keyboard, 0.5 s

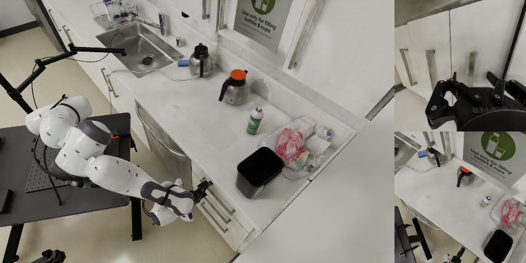R 61 1098 467, 69 43 59, 32 -90 29, 88. Camera 980, 0 79 61, 100 0 0

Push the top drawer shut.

> f1 s1
